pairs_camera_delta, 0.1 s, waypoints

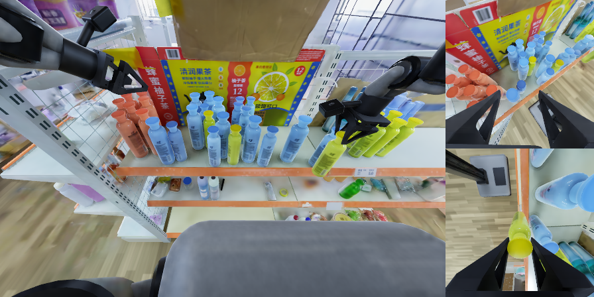R 362 -35 432, -4 70 72, 6 -71 70, 38. L -226 -167 368, 44 -1 90, 82 42 -39, 69. Base. Camera 494, 0 -69 -72

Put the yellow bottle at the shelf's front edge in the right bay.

R: position x=+83 y=-13 z=+14 rotation rx=+0.5 ry=+5.1 rz=+3.8 grip=-38 | L: position x=+0 y=+0 z=+0 rotation rx=-0.1 ry=+0.3 rz=+0.4 grip=+1 | base forward=+0 left=+0 turn_left=+0.0
